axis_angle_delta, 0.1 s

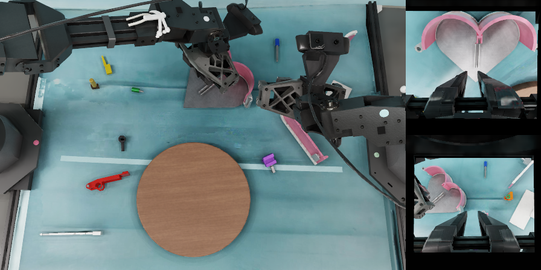R 110 -150 157, 61 10 -79, 4 -99 -10, 20. L 170 9 63, 0 0 -100, -73 -68 0, 18. Camera -184 37 815, 27 -3 -96, 2 -100 4

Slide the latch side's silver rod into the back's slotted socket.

right position: 1.9 -2.3 -0.9; rotation: 0.10 0.71 -0.70 6.8; gripper: 1.9
left position: -1.3 3.5 2.1; rotation: -0.92 -0.25 -0.30 0.3; gripper: 1.8
